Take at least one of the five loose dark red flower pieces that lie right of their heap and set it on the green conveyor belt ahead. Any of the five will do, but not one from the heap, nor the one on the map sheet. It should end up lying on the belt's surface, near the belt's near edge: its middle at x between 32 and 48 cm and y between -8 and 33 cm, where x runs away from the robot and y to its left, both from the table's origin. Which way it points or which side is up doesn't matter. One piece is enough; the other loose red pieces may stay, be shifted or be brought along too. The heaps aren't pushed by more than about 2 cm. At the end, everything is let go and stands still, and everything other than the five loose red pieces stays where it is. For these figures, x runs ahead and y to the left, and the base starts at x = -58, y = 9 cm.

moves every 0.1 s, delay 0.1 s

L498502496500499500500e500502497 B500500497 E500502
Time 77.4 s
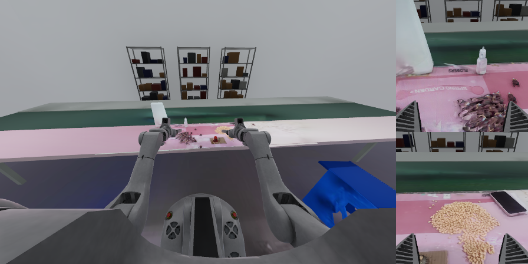C531 R569606437504542591600497497119e555587282 L453606440504538592600499496119e440587282 E500530

L491505486499496498500e501506489
L484510471497493497500e502511478
L476516454496490496500e503515466
L472520440494488496500e504518456
L469523429493487497500e505517450
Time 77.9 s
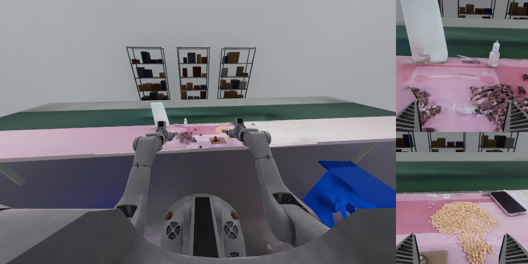C531 R569606437504542591600497497119e555587282 L443610424493542590599495510119e440591271 E500530

L469521423493487498500e505514447
L469518420492488500500e505511446
L472513422492489501500e504507450
L477508431493491501500e504504456
L482505446495494502500e503501464
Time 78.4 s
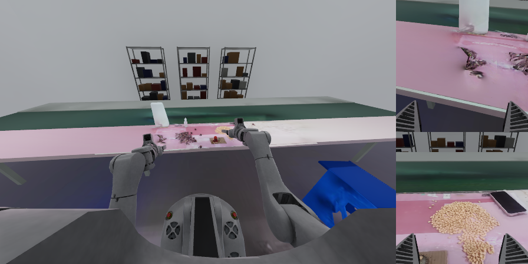C531 R569606437504542591600497497119e555587282 L428616387475552581595497531119e442596250 E500530

L489503466497497502500e502500477
L496502484e501500489
L500501495
hold
hold
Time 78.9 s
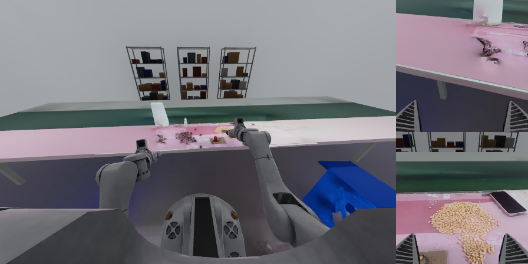C531 R569606437504542591600497497119e555587282 L425617379472554579594500534119e442596243 E500530

hold
B505499495
B509499490
B514498485
B518498482
B520497482
B521496481
B522496481
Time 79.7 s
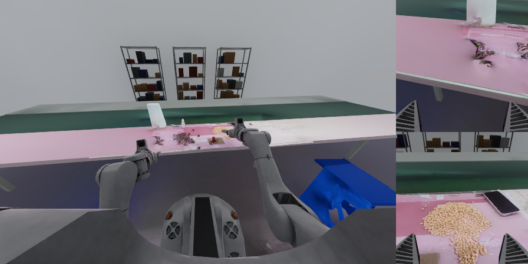C531 R566612441503542591600497498119e554593285 L423622381471554579594500534119e442602245 E500530

B522495481
B522495481
B522495482
B521496482
B521496482
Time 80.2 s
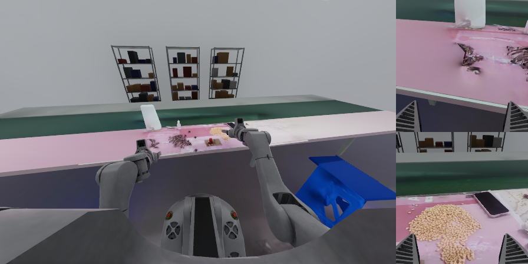C531 R565608439504542591600497497119e551589283 L422619380472554579594500534119e439599244 E500530

B521496481
B521495481
B522495481
B522495481
B522495481
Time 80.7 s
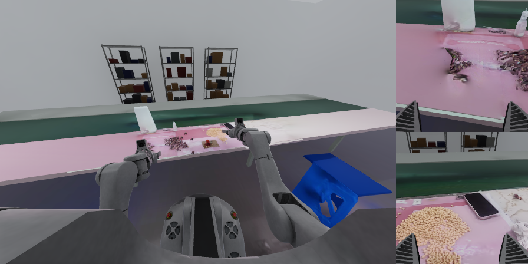C532 R568615437506542591600497494119e549595282 L423625383474554580595500531119e436605246 E500530

B522496481
B522496482
B522496482
B522496482
B522495481
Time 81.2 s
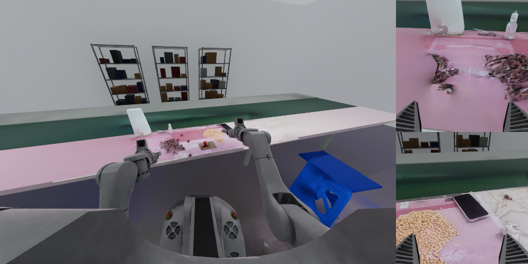C532 R564614441504542591600497497119e550595285 L421625383472554579594500533119e437605246 E500530

B521495481
B521495481
B521496481
B522496481
B522496482
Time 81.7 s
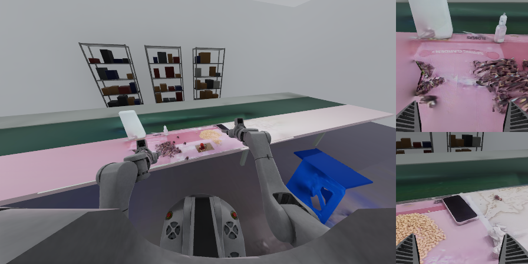C531 R567613442502542591600497499119e555594286 L425623381471554579594500535119e444603245 E500530

B522496482
B522496482
B522495481
B522495481
B522495481
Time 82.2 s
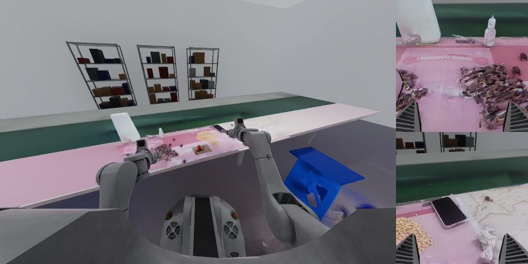C532 R566613438504542591600497497119e551594282 L422624379472554579594500533119e439604243 E500530

B522496481
B522496481
B522496481
B522496481
B522496482
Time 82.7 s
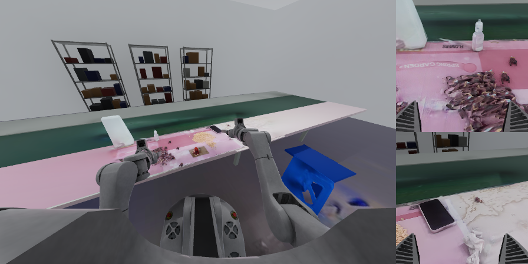C531 R565613441503542591600497498119e551594285 L422623382472554579594500534119e439603245 E500530

B522496482
B522496482
B522496481
B522496481
B522496481
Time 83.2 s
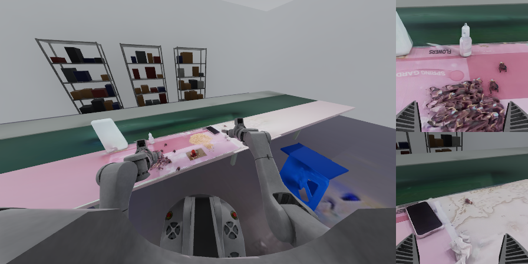C531 R570609441503542591600497498119e558589285 L427619381471554579594500535119e446599244 E500530

B522496481
B522496482
B522496482
B522496481
B522496481
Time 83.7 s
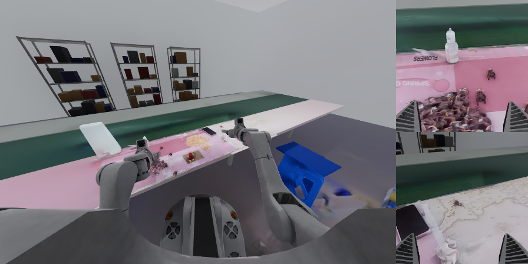C531 R565612440503542591600497498119e553593284 L423623380471554579594500535119e441603243 E500530

B522496481
B522496481
B522496482
B522496482
B522496482
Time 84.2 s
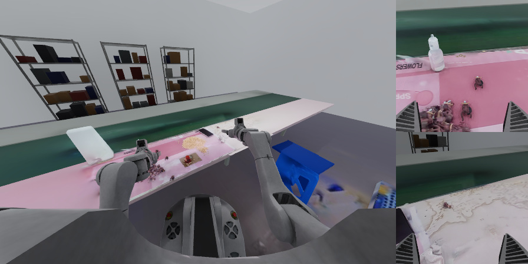C531 R567611444503542591600497498119e553592288 L424622385472554579594500534119e441602248 E500530

B522496481
B522496481
B522496481
B517497486
B513497492
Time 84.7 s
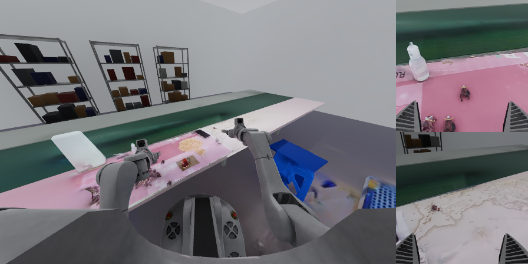C532 R565613437503542591600497498119e551594281 L421624378472554579594500534119e439603240 E500530

B508498496
B505498498
hold
hold
hold
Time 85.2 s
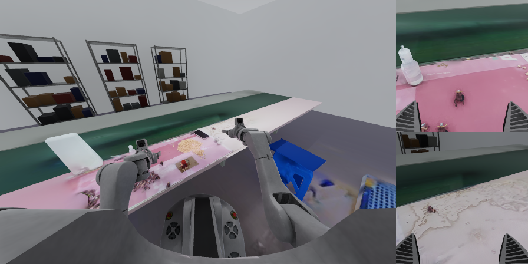C531 R568613442503542591600497498119e555594286 L425623382471554579594500535119e443603246 E500530

hold
L495510510500500500460
L490519519500500500460
L489517520500500500460
L490512518501499500465
L491510516501499500473
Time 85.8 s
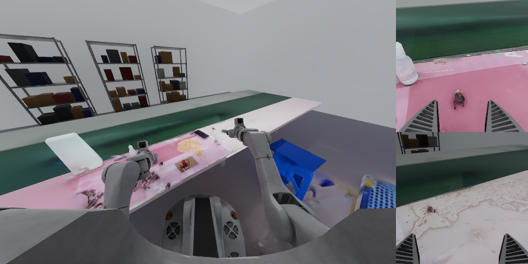C531 R568613442503542591600497498119e555594286 L422631388472555579594499535048e440603248 E500530

L491510514500500501493e487498507
L492507512e486497506
L493505510
L495503508
L497502506
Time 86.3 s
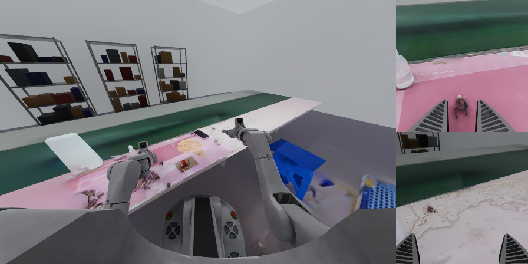C531 R568613442503542591600497498119e555594286 L419635392471555578594500535039e437602251 E500530

L498503506
L498504506
L498503505
L498501504
L498501503
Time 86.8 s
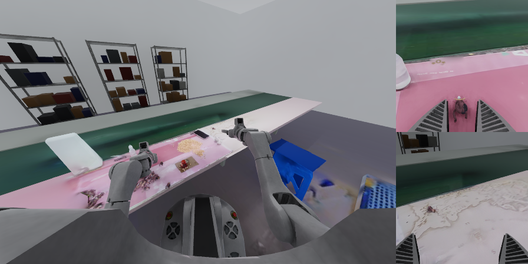C531 R568613442503542591600497498119e555594286 L419637394471555579594499535039e436602251 E500530

L498502502
L499502501
Le494499499
Le494499499
hold
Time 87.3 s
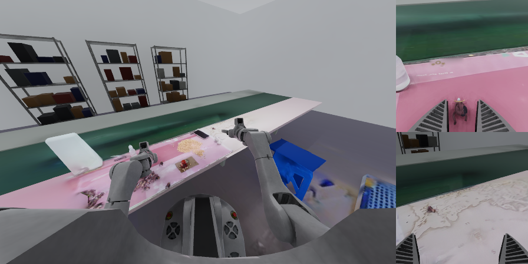C531 R568613442503542591600497498119e555594286 L419637395471554579594499535039e435602252 E500530

hold
hold
hold
hold
L499501499500500500467
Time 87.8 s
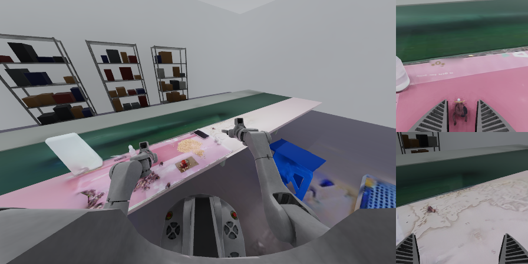C531 R568613442503542591600497498119e555594286 L419637395471554579594499535039e434602252 E500530

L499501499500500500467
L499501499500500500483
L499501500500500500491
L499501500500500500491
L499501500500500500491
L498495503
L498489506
